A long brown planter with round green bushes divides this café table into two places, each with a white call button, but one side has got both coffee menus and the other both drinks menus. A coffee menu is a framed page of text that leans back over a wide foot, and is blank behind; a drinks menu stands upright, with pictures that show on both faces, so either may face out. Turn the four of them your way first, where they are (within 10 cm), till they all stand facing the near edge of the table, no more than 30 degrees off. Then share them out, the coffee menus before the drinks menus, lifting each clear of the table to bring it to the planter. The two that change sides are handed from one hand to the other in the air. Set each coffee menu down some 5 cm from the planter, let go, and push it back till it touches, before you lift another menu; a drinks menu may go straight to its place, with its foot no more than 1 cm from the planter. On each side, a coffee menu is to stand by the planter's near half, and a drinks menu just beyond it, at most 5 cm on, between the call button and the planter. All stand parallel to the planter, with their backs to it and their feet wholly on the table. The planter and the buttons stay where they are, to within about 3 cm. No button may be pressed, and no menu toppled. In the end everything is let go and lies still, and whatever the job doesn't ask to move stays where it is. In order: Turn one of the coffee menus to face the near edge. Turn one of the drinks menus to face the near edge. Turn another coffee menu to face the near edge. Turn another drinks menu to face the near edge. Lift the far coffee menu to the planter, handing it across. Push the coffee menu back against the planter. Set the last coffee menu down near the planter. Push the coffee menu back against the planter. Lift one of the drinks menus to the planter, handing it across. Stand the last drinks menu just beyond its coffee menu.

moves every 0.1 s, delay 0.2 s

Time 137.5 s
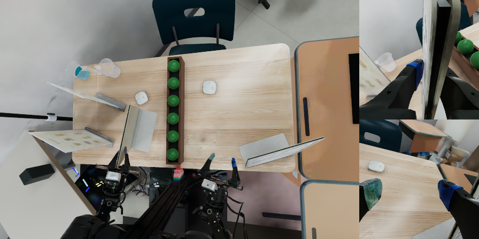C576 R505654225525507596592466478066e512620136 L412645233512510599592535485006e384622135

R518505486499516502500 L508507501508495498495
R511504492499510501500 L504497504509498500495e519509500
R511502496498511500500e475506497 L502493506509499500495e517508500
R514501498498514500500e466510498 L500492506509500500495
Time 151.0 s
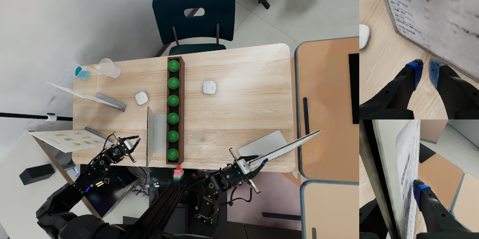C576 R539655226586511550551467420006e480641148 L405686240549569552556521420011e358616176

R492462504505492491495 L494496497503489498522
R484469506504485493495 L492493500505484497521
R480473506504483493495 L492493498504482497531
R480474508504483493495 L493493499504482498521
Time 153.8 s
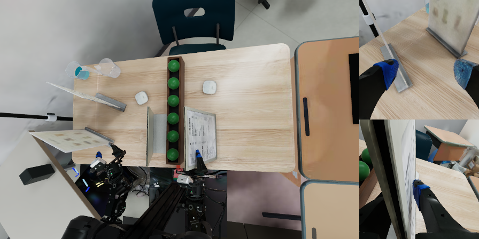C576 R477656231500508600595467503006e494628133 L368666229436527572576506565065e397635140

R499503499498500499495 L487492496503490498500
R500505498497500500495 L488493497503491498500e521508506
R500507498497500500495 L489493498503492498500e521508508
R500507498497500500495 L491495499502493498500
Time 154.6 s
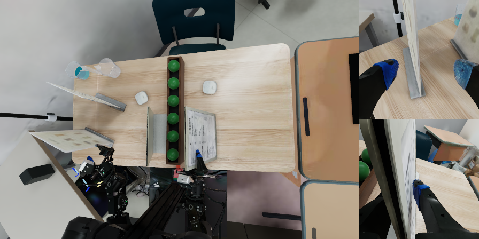C576 R477656231500509600595468503010e494628133 L358661226421525556558498581065e409640144

R500503499499499500531 L496498499502496498500
R500501499500500500518 L498499500
R500501499500500500507
hold
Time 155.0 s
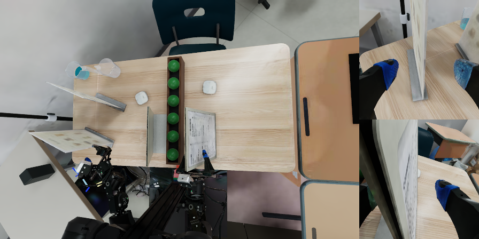C576 R477657231500510599595468504062e494628133 L355660225419525553553496584065e413641146

hold
hold
hold
hold
hold
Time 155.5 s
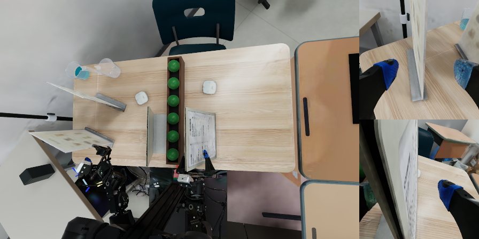C576 R477657231500510599595468504066e494627133 L355659225419525552553496585065e413641146

R500499488
R500498477
R500498468
R501496466499499500500
R501497467
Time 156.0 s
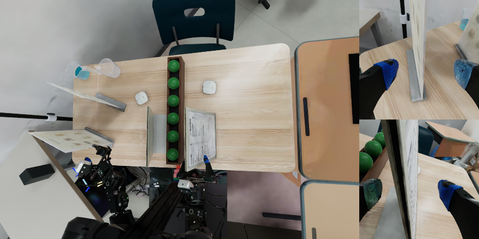C576 R477658224500511599595468504066e495623130 L355659225419525552553496585065e413641146

R511504473498493500500
R520512476498487499500
R519513483498489497500e522487502
R518516495497488497480e521497508
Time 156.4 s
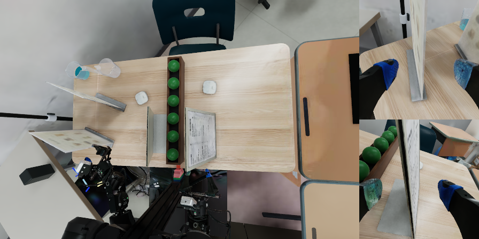C576 R480657212493512599595469510066e500613126 L355659225419525552553496585065e413641146

R523519505496484498480
R520515507498488497489
R517515512499489498479
R516520516498485499480
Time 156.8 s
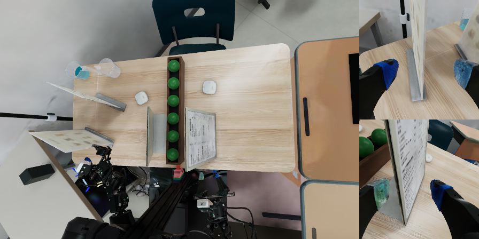C576 R489664210475517595590467529047e511612130 L355659225419525552553496585065e413641146

R517516516499489497489
R511516519499490498480
R507520524498488500481
R509519526498488498491
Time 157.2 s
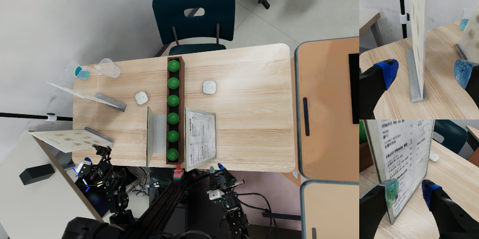C576 R494671215460520589583467544023e519616139 L355659225419525552553496585065e413641146

R505519526498488498500
R502521528498487499500
R502521531498488499500
R503514519498493499500
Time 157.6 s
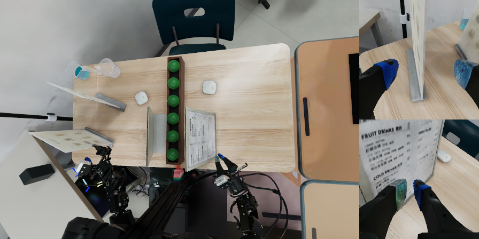C576 R496679225446523581574468559008e523624149 L355659225419525552553496585065e413641146

R500513515499494499500
R497515515498492499500
R498512519499493500500
R498510515499495500500
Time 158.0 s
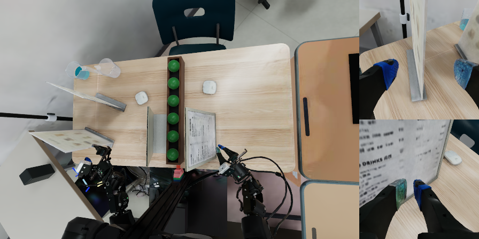C576 R496685233436526573565468569008e523630160 L355659225419525552553496585065e413641146

R498510510499496500500
R498506507
R498505506499498500500
R496505506499497500500
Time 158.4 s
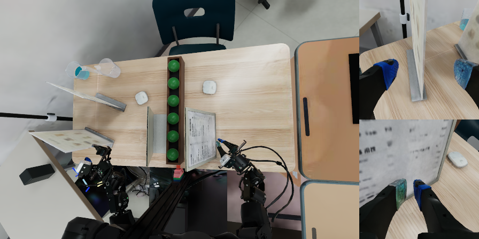C576 R496689238432527568560469573008e522634169 L355659225419525552553496585065e413641146

R496504508500497500500
R497505507500497500500
R497505506499497501500
R497504506
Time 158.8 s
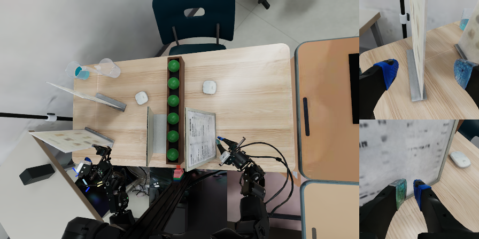C576 R496691240429528565558469576008e521635173 L355659225419525552553496585065e413641146

R497502504
R497501502
R497500501
R497499501
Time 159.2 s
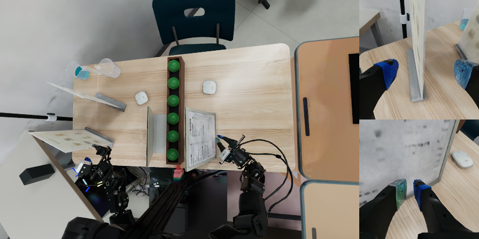C576 R496692241428528564557470577008e520636176 L355659225419525552553496585065e413641146

R497499501
R498500501
R498500501
R497499502
R497499502
R497499501
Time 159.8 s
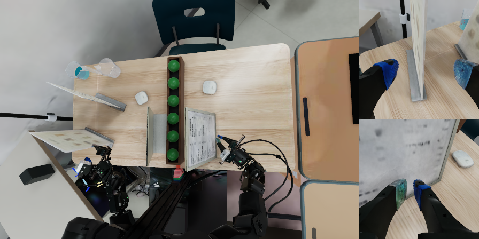C576 R496693241428528564557470577008e520637176 L355659225419525552553496585065e413641146

R497499501
R498500501
R498500502
R497500502
R497499502
R497499501
R497499501
R497499501
R498500501
R498499501
R498500501
R498499501
R497499501
R498499501
R498499501
R495499501
R492499501
R492500500
R491500500
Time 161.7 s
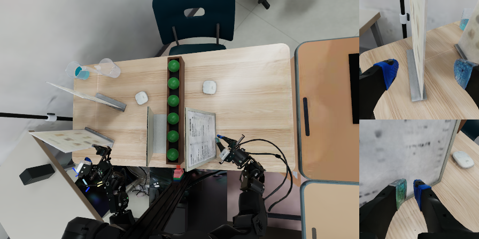C576 R495692242428528564556470577008e520637176 L355659225419525552553496585065e413641146

R490500500
R491499500
R491499501
R490499501
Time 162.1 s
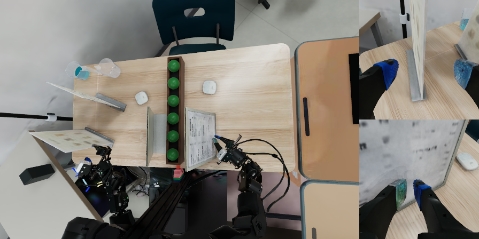C576 R492693241428529563556470577008e519637175 L355659225419525552553496585065e413641146

R490499500
R489499499
R488500499
R489500499
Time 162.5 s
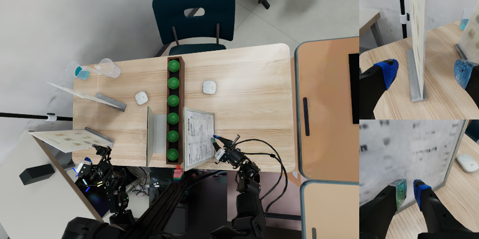C576 R490693241428528564556470577008e519637174 L355659225419525552553496585065e413641146

R489500499
R489500499
R489500499
R489500499
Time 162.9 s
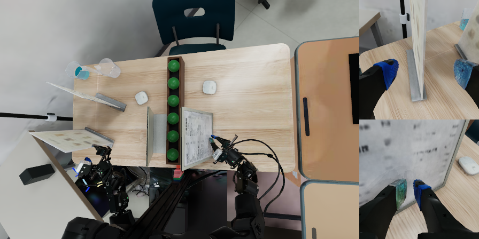C576 R488692241428528564557470577008e518637173 L355659225419525552553496585065e413641146

R489501499
R489501499
R489501499
R489500499
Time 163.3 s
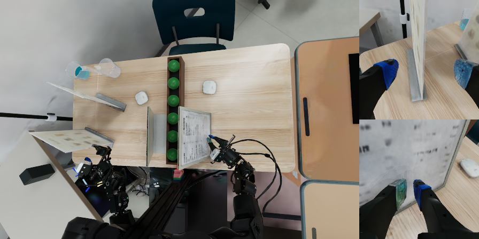C576 R486692241429528564557470576008e518638172 L355659225419525552553496585065e413641146

R489500499
R489500498
R488501498
R489501499
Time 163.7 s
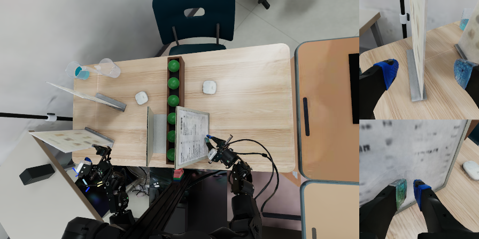C576 R483692241429528564557470576008e517638171 L355659225419525552553496585065e413641146

R489500499
R489500498
R489500498
R489501498
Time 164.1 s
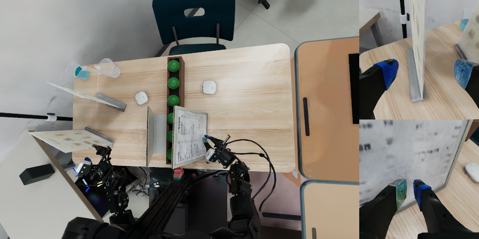C576 R480692241429528564557469576008e516639171 L355659225419525552553496585065e413641146

R489501498
R489501498
R488501497
R486501497
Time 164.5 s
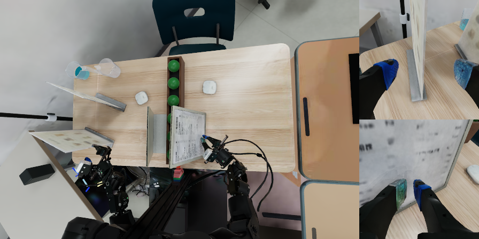C576 R479692241429528565557469576008e516639170 L355659225419525552553496585065e413641146

R486501496
R500500500500500500500
hold
hold
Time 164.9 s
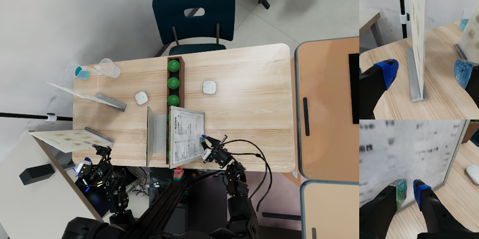C576 R478693242430528566558468575007e516639170 L355659225419525552553496585065e413641146

R497500499
R500499498
R503498498
R504497497
R504498497
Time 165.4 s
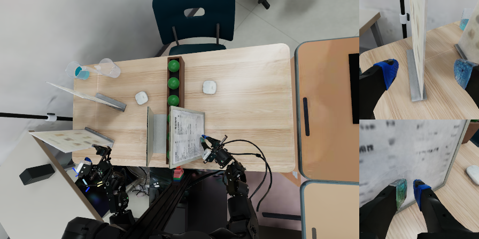C576 R478692241430528565558469575007e516639170 L355659225419525552553496585065e413641146

R504498499
R502498501
R501498501
R500498501
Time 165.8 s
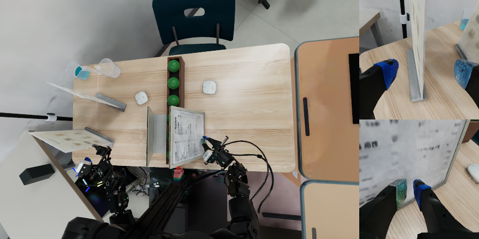C576 R479692240429528565557469576007e516639169 L355659225419525552553496585065e413641146

hold
hold
hold
hold
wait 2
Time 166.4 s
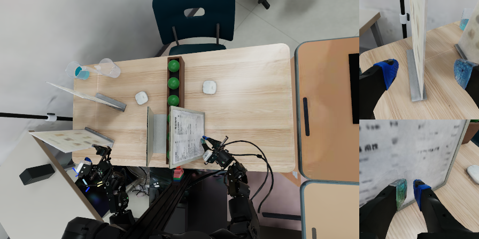C576 R479692240429527565557469576007e516639169 L355659225419525552553496585066e413641146

hold
L490502505500497500500
L481504509500494500500
L473505512500491500490
L470506513500491501490e498515533
L473504512500492501494e502512532
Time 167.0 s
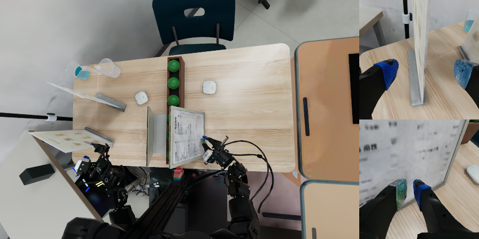C576 R479692240429528565557469576007e516639169 L351661227416525548549495587064e412644151

L477505509501492499500
L484504507501495499500
L488503505500497500500
L493501502499498501460e504502509
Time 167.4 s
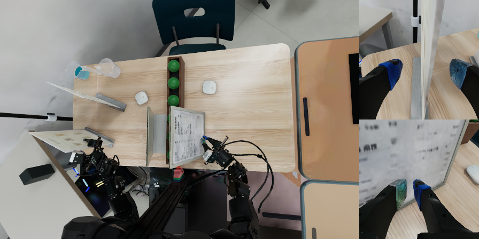C576 R479692240429528565557469576007e516639169 L342663231411525539540495592056e411648161

L497500500500499500460e505501506
L499501499500499499460
L499501499500500500477
L500501500500500500493
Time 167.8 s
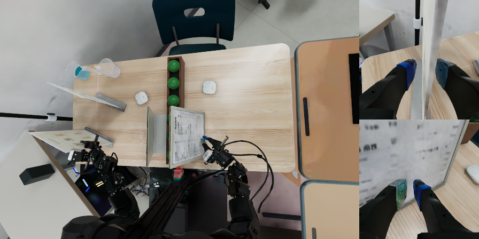C576 R479692240429528565557469576007e516639169 L339663232410524537538496593015e411649164

hold
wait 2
R505497497 L498493500501500503498
R510493494 L496486501501500506498
R515485494499501500500 L501474500502502505498
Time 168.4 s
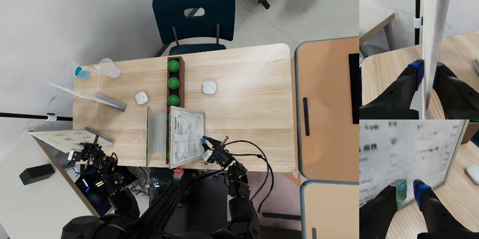C576 R479692240429528565557469576007e517638168 L339663232411524537538496593003e411649164

R515478497499502501500 L507464498501505504498e504498491
R510472507498504502516 L520463496502511505498e509493477
R505469514496506503516 L530473493503514504498
R500476512498504503508 L523486492502511503498
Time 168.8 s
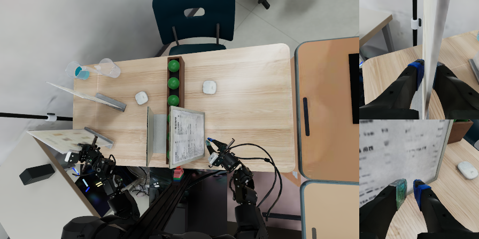C576 R486686239431529567560471575011e521634165 L342657232413524542543496590003e412648161

R498477513498504503521 L525489494502513503498
R498475517496506504520 L530486494502516504498e494480462
R498477515499504503511 L524488495502512503498e488483468
R498478515499504503521e507495505 L525491496501513503498
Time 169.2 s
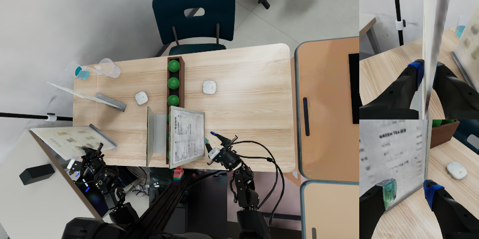C576 R487676245436530571568479570036e523631162 L353654230421523557557493582003e416643151

R498476519496506504520e507495507 L529488496503516504498
R496478516498503502511 L524489497502513503498e486480476
R494477517499503503505 L524494496501512501498e480479478
R497474522497506504500 L530491498502517503498
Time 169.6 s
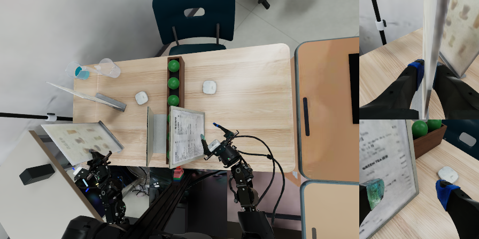C576 R486667251440531574574485566061e525630164 L364653228433523571571493570003e413636139

R497476518500505503500 L525489500503514503498
R497476518500505503500 L523492501502513502498e480484489
R497474521497507504500e501502514 L528489505503516502498e474484491
R496474519500505504500e501501512 L525488506503514502498
